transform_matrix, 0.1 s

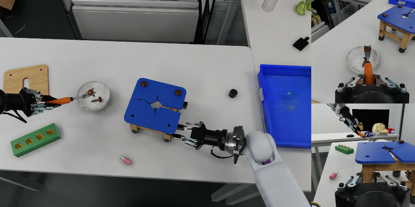R 479 -8 86, 20 95 -24, 98 -21 0, 24. L 533 374 134, 39 -58 -72, -84 -55 -1, 21. Camera 167 14 896, 45 3 -89, 7 -100 0
right matrix: 0.049 0.979 0.200 0.479 0.235 -0.206 0.950 -0.008 0.971 0.001 -0.240 0.086; gripper: 0.024
left matrix: 0.383 -0.838 0.389 0.533 -0.606 -0.545 -0.579 0.374 0.697 -0.015 -0.717 0.134; gripper: 0.021

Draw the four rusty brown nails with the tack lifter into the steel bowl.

right matrix: 0.051 0.980 0.194 0.477 0.237 -0.201 0.950 -0.006 0.970 -0.002 -0.243 0.085; gripper: 0.000
left matrix: 0.387 -0.836 0.389 0.536 -0.606 -0.548 -0.576 0.382 0.695 -0.013 -0.719 0.131; gripper: 0.000
